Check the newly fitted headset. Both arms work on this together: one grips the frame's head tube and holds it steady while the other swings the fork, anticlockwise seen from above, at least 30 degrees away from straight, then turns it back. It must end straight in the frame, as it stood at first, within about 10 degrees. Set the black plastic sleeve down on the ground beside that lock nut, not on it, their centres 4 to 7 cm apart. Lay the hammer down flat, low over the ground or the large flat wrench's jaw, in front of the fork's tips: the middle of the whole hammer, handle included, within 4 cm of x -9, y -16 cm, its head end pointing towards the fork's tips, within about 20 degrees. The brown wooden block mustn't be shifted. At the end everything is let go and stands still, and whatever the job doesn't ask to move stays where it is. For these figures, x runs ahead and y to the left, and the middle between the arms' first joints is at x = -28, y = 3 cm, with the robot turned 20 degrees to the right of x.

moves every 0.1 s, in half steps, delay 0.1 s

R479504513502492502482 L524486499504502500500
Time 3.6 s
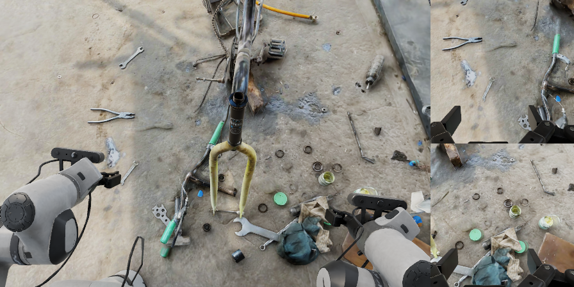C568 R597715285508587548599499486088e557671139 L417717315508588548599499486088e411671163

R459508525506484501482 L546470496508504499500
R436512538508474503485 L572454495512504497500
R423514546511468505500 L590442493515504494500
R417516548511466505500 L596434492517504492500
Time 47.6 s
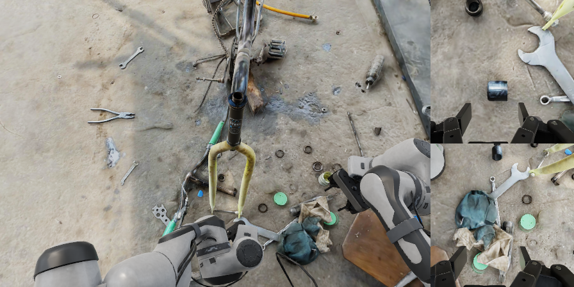C568 R601747298469594484454500589070e610655193 L524790255501600500584499555065e439646233

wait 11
L500528498498500502500
L500556498498502504500
L502582498
L507600491494500501500
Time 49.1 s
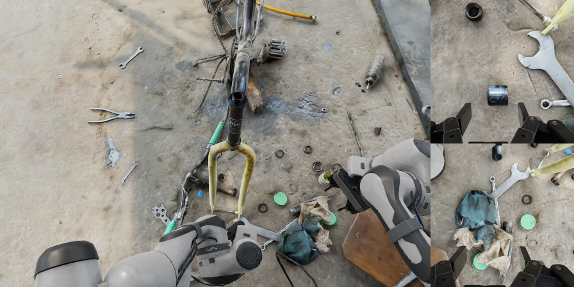C568 R601747298469594484454500589070e610655193 L523792256500600503584499554065e440646235

L512602486492498501500
L514598482490498501500
L516578484492498501500
L521562489494500501500
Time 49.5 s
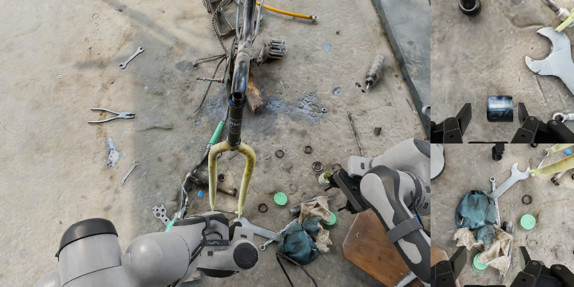C568 R601747298469594484454500589070e610655193 L522805256499600502584499554065e447651245

L522544495
L522532497
L520522500
L518516500
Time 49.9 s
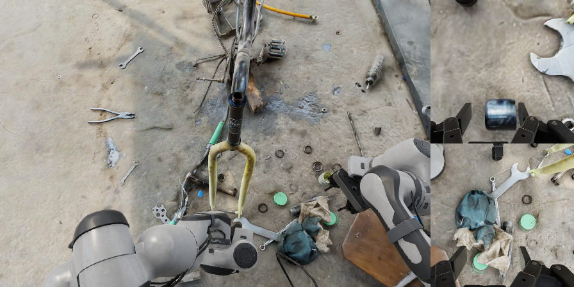C568 R601747298469594484454500589070e610655193 L522810255499600501584500554065e451654249

L516514500498498500494
L516512498498498500494
L514512498498500500460
L514512498498500500460
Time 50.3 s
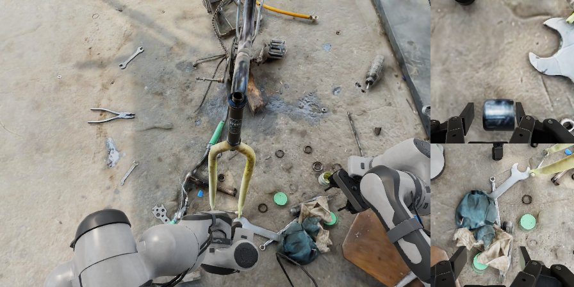C568 R601747298469594484454500589070e610655193 L523810255499600501584500555057e452654249

L510510499498500500460
L506508499498500500460
L502502500498500500461
L502500500498500500461
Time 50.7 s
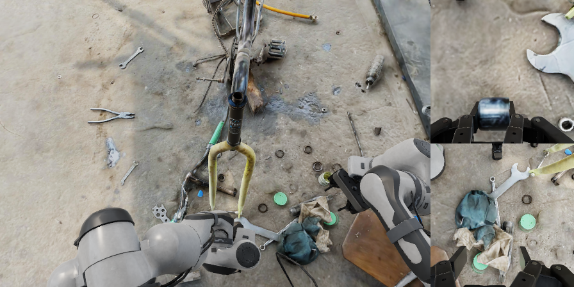C568 R601747298469594484454500589070e610655193 L524811255499600501584500554038e453655250

L502484500498500500461
L502468500
L502444500
L496424500
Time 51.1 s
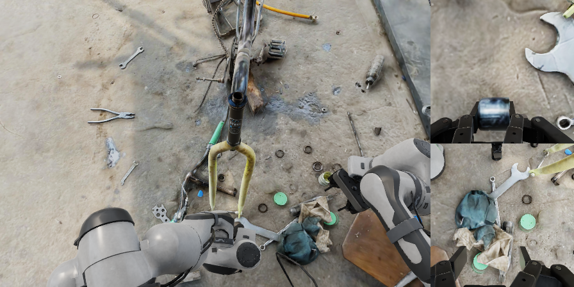C568 R601747298469594484454500589070e610655193 L525810255500600500584500555038e452655250

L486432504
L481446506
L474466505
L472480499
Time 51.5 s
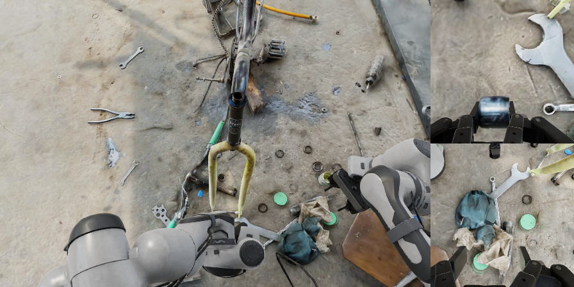C568 R601747298469594484454500589070e610655193 L528803255501600500583499555035e449652246

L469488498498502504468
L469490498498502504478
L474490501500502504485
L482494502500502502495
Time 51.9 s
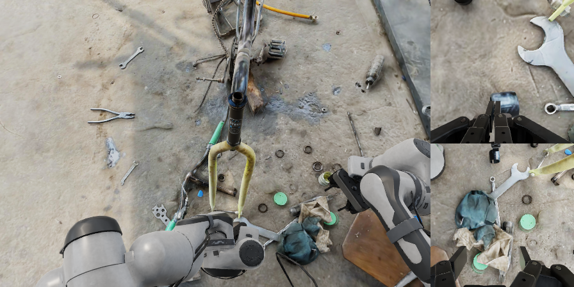C568 R601747298469594484454500589070e610655193 L526802255500600499583500555002e447651245

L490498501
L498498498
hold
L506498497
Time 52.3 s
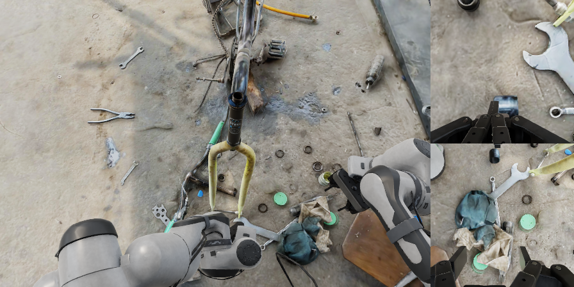C568 R601747298469594484454500589070e610655193 L524801255499600499584501554000e446650244

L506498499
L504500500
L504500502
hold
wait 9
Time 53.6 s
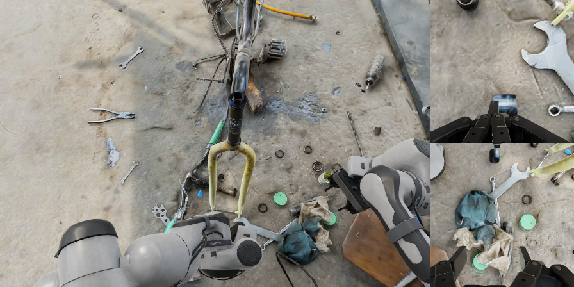C568 R601747298469594484454500589070e610655193 L524801255499600500584501554000e446650243

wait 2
L502500498500508500540
L502498498500518500540
L504496498500532500540
L506494497500544500540
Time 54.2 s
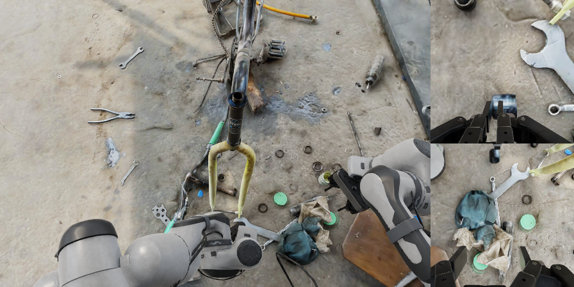C568 R601747298469594484454500589070e610655193 L524801255500600500586501551016e446650243

L505492495500550500540
L506490497500554500536
L504488498500554502526
L502488502500554502517
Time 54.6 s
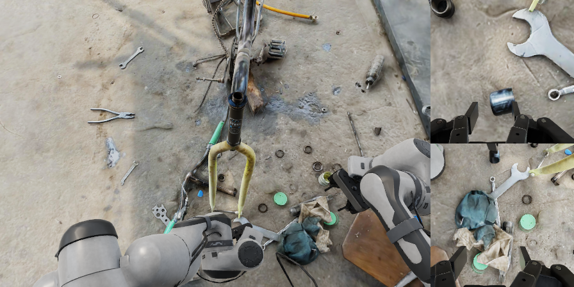C568 R601747298469594484454500589070e610655193 L526800254500600500595500530053e446650243

L502488502502556502508
L502488502502556500500
L502488502502556500500
L500486502502556500500
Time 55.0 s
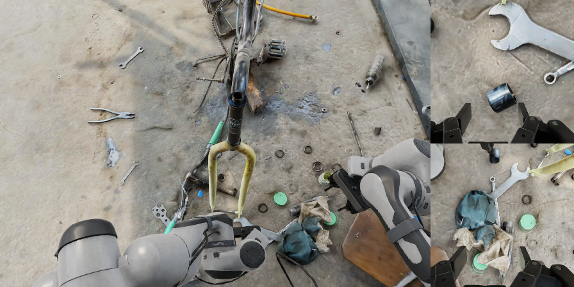C568 R601747298469594484454500589070e610655193 L527799254500600499600500504066e445650244

L500486504502556502500
L500486504502556502500
L500484504502556502500
L502484504502556500500
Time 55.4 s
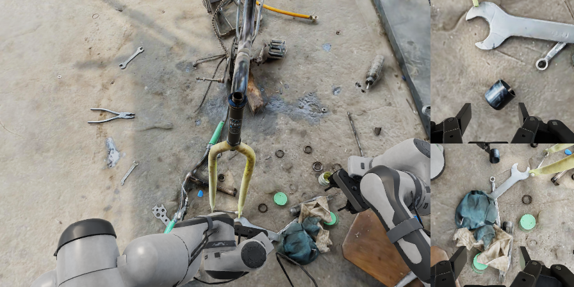C568 R601747298469594484454500589070e610655193 L528798254500600499598500478066e445650244

L500484504502556500500
L500486504502556500500
L500486504502556502500
L500486502502556502500
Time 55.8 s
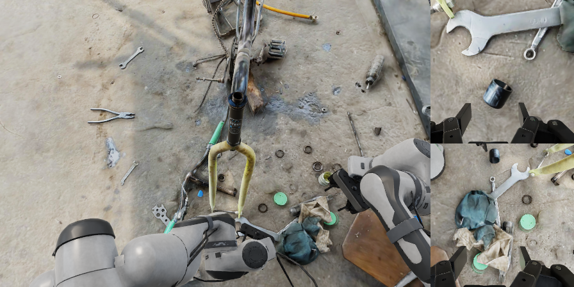C568 R601747298469594484454500589070e610655193 L529796254501600499588499453066e444649244

L500484502502556502500
L502484504502556500500
L500484504504556500500
L500486504502554500500
